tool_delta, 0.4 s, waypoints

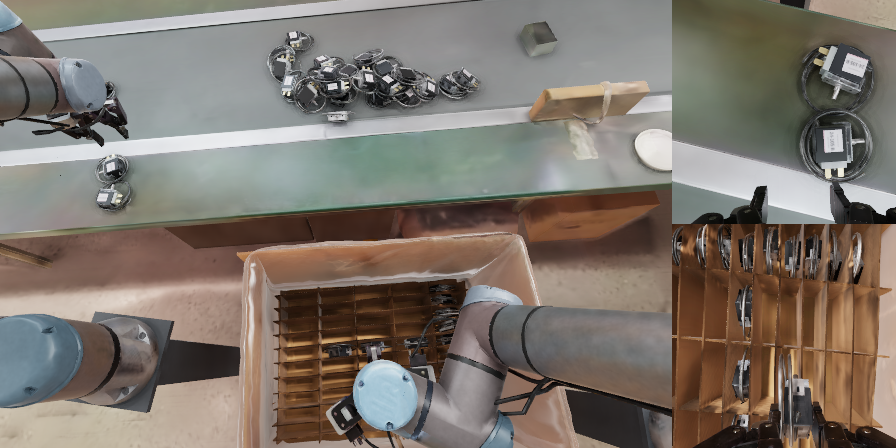R 35 783 -38, 1 100 0, 11 0 -99, 27. L -565 661 490, 0 100 0, -95 0 -32, 52. Camera 737, -6 93 36, 100 6 0

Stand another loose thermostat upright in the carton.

R498495517500499499473 L509515507500500501499
